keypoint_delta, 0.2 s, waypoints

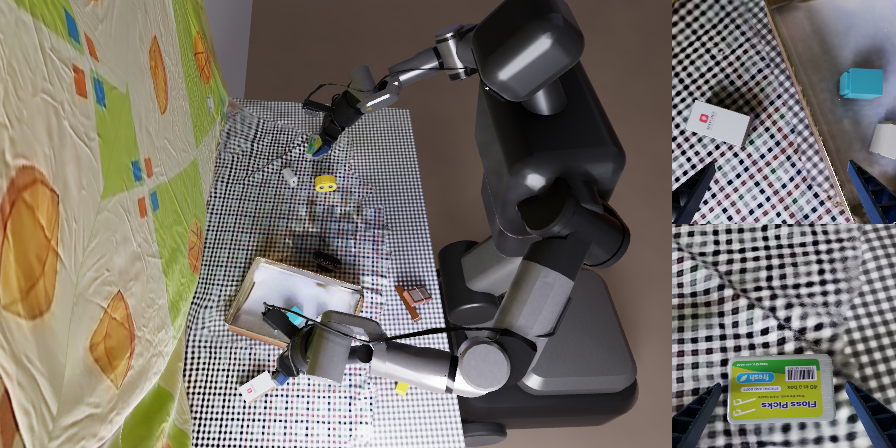R -54 1227 1144, -51 85 10, 18 -1 98, 101. L -99 1139 413, -37 89 27, 63 2 78, 101. Camera 1259, 0 83 56, 100 0 0

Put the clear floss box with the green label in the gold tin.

R498505499500500500499500500 L500500500503500503497500496
